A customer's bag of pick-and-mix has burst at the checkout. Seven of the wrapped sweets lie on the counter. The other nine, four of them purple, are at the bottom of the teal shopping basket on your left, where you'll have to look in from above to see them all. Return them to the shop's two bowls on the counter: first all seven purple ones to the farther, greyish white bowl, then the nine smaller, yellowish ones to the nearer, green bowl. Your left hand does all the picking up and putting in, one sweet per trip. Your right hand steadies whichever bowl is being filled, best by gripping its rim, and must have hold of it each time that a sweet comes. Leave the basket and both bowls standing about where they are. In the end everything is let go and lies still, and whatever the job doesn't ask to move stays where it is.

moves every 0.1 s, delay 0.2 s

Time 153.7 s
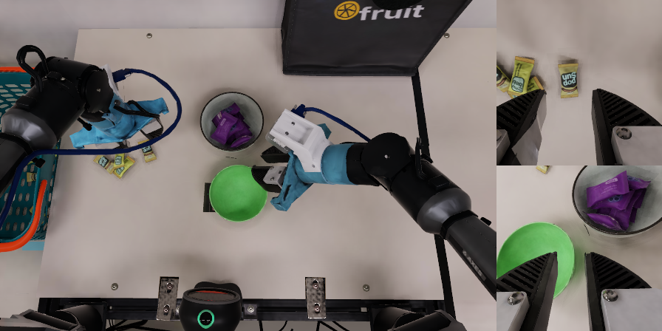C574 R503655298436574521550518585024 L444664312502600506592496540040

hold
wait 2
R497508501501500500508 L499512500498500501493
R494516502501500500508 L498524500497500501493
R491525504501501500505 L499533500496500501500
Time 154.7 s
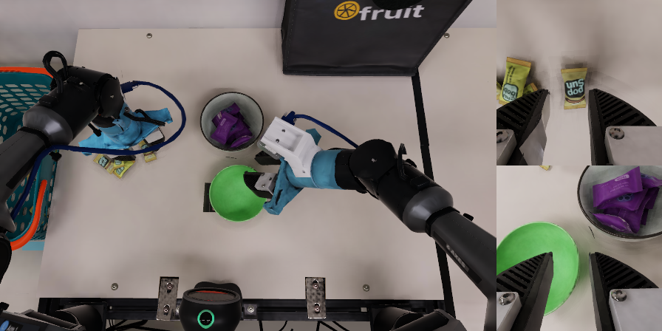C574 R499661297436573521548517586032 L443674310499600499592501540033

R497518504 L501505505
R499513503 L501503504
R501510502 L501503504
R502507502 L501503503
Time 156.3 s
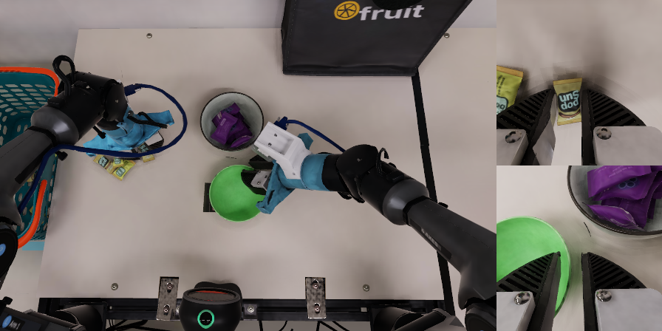C574 R498668299436574522550517585012 L443678311499600501592500540022

R500499500500500500494 L501503500500500500479
R500499500500500500494 L501503500
L501503500
L501503500
L501503500
L501503500
L501503500
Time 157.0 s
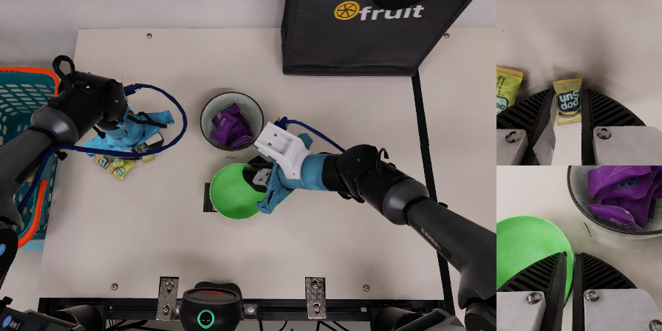C574 R498668299436574522550517585007 L443678311499600501592500540022

L501503500
L501503500
L501503500
L505494500502507497490
L508486499505514495490
L519472494512529492490
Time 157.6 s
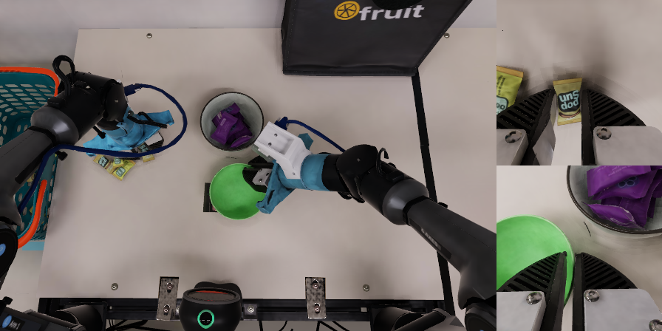C574 R498668299436574522550518585007 L443678311499600501592500540022

L530458490517540488490
L544452485521548486490
L553453481523552485490
L558459476524554486490
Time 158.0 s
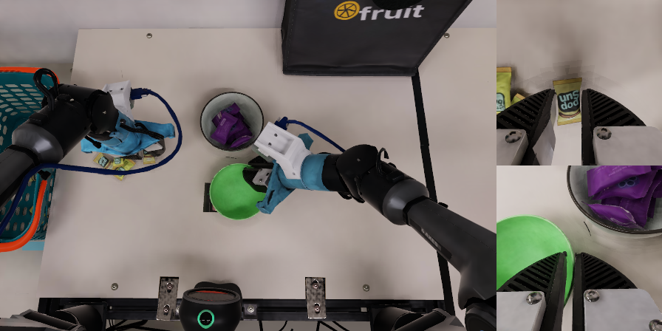C574 R498668299436574522550517585007 L448671308510599510599489508022

L560462473524554487490
L562465471525554487490
L563466470525553487490
L561472469524552488490
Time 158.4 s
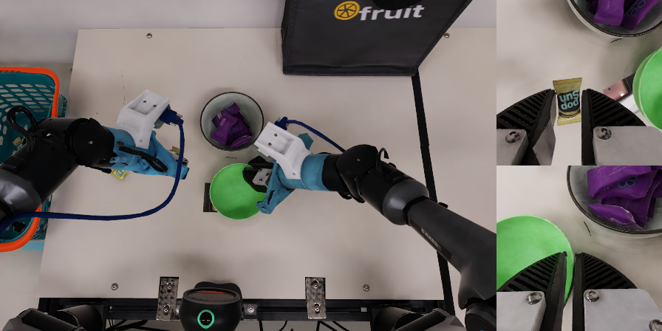C574 R498668299436574522550517585007 L465661300534592520583480447022

L558477469524551488490
L549490473519545491490
L540501476515539493490
L527520483505530498490
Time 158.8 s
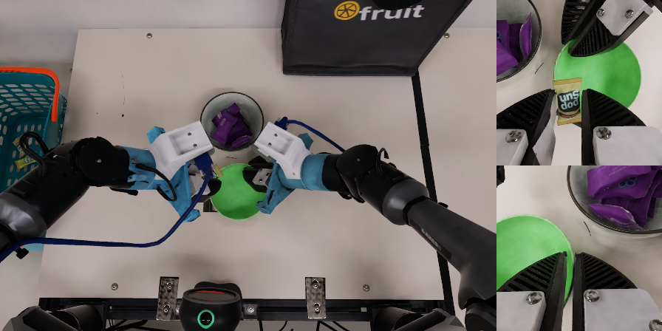C574 R498668299436574522550517585007 L483655291556582514536491407022

L517533487498524502490
L511526492493516504490
L510513494491511503490
L509499496493507501490
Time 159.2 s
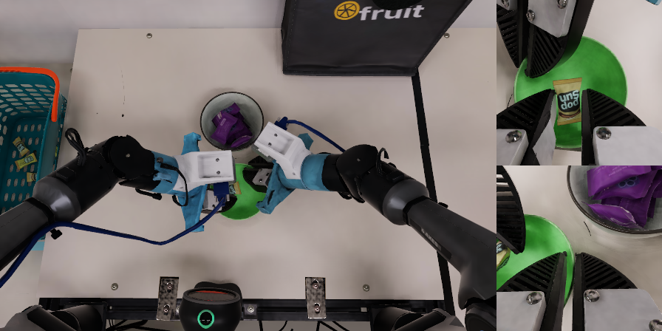C574 R498668299436574522550517585007 L490665287557582500505496400022

L506495496496504500490
L504494497498502499490
L504494497
L504493497
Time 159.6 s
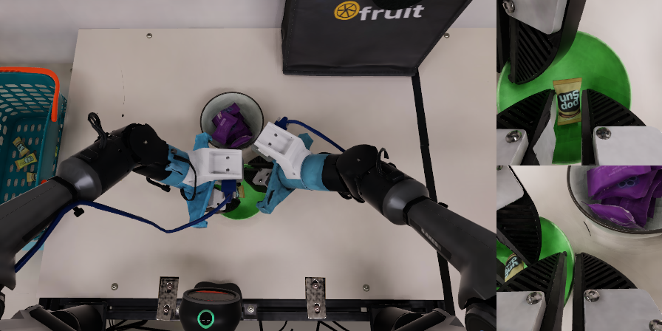C574 R498668299436574522550517585007 L491668286555583491498491400022

L504493497
L504494498
L503495498
L502496499
L502498499
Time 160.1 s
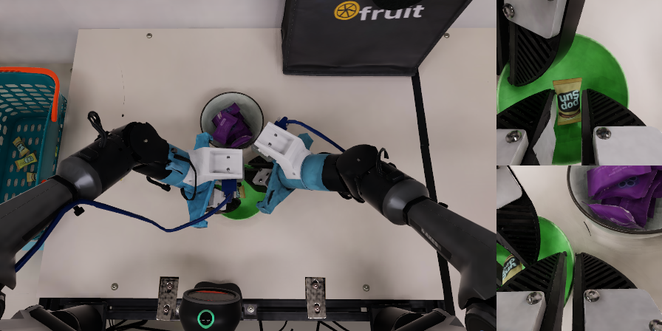C574 R498668299436574522550517585007 L492667286555583490498490401022

L501498500
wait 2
L501499500500500500514
L501499500500500500512
L500499500500500500509
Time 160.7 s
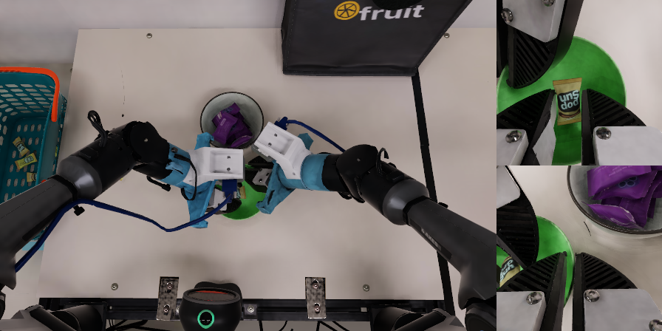C574 R498668299436574522550517585007 L492667286555583490497489401022

hold
hold
hold
L499495500504496501500
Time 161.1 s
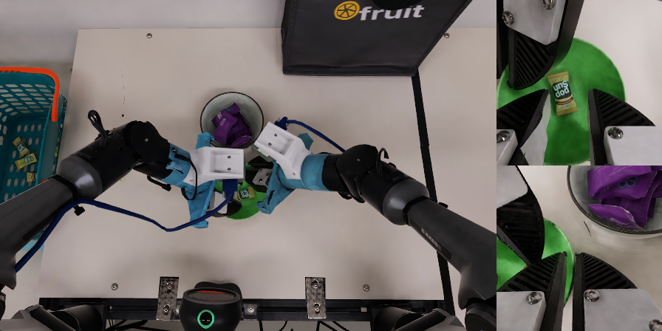C574 R498668299436574522550517585007 L492667286555583489497489401032

L499491501508491501500
L496478504512490501500
L492467508515490501500
L476468515513496505500
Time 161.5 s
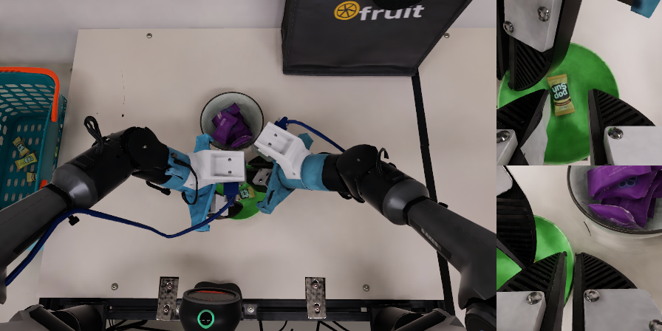C574 R498668299436574522550517585007 L492664285556583495501493400032

L461474518510501508500
L442489522507507514500
L428499522505511518500
L422507521503514520500
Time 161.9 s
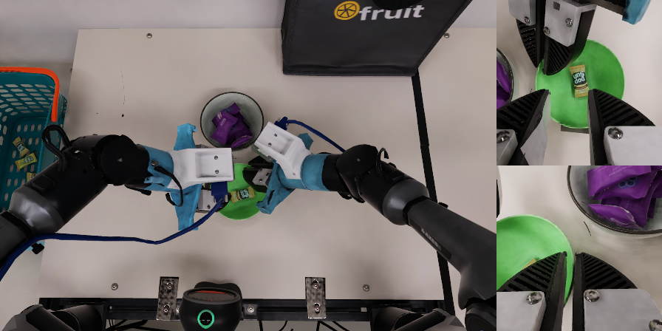C574 R498668299436574522550517585007 L485654289551586508504507400032

L420512520502515521500
L420516519500515521500
L420519519499515522500
L423519518499515521500
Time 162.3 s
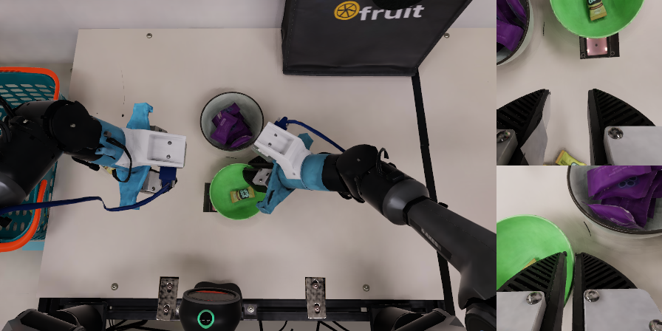C574 R498668299436574522550517585007 L460655297533594505489509401032

L426518517500514520500
L437516514500512516500
L446514512500511514500
L460511510500509510500
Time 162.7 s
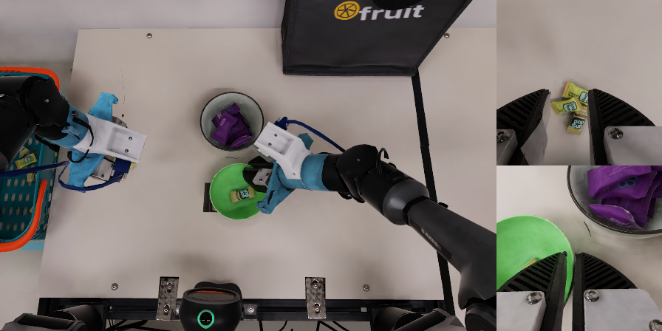C574 R498668299436574522550517585007 L436660303512599502474505404032

L471508508501507507500
L483505506501504504500
L491504505501503502500
L495504504
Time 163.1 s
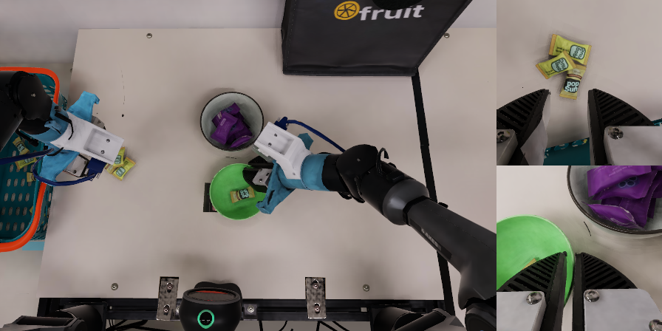C574 R498668299436574522550517585007 L423663304502600500466501406032

L496503505
L497503505
L497503505
L498502503
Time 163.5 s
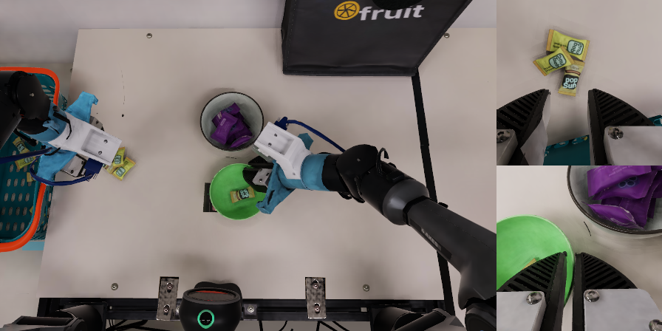C574 R498668299436574522550517585007 L422663305501600500464500407032

L498502502
hold
hold
hold
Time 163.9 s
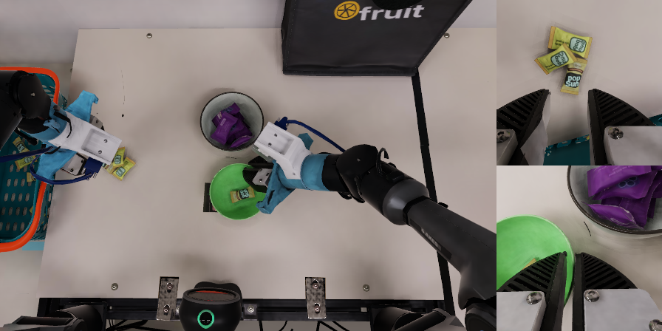C574 R498668299436574522550517585007 L422664306500600501463501407032

hold
L500509500500503500505
L500517500500506501505
L499526499499507501500
L499531498499506500500
L500529498499504500500
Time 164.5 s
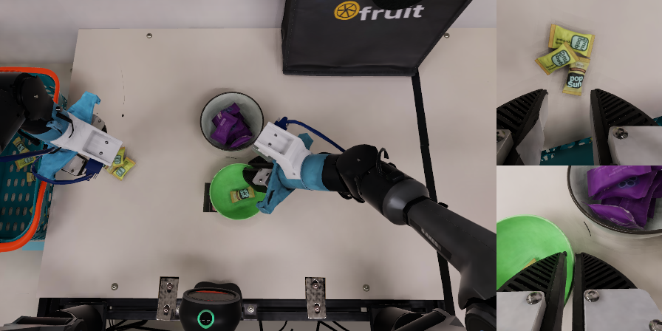C574 R498668299436574522550517585007 L422667306500600502460501408037

L501525498
L501519498
L501515497
L501509497
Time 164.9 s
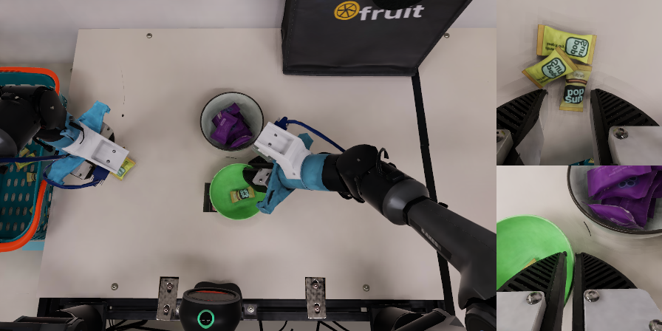C574 R498668299436574522550517585007 L421675307500600502456501410037

L501505497
L500503496
L500503496
L501503495
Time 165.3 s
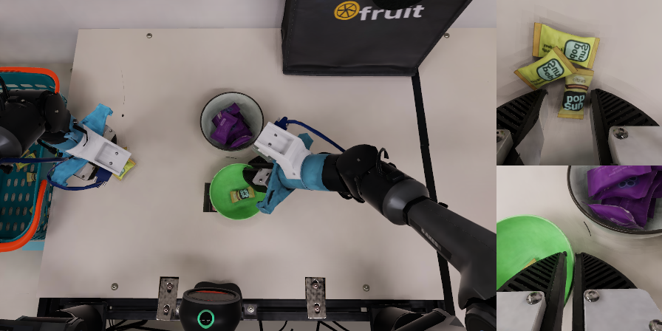C574 R498668299436574522550517585007 L421677307500600502456502410037

L501503495
L501503495
L501503495
L501503495499500500463
L501503495499500500463
L500503495499499500478
L500503496499499500478
L500503496499499500478
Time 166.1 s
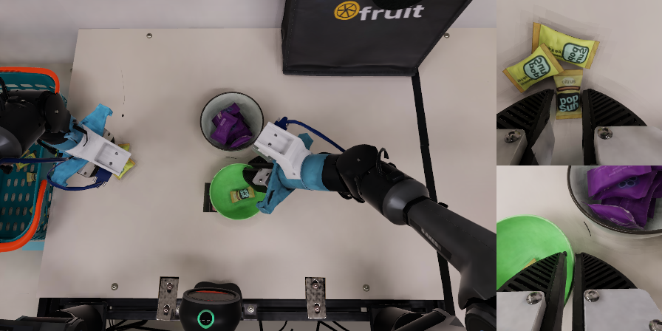C574 R498668299436574522550517585007 L421678307500600502456502410023

L500503496
L500503496
L500503496
L501503496
L501503496
L500503496
L500503496
L500503496
L504494493499496498490
L509484490500493496490
L526469484501487492490
L543456479503481487490
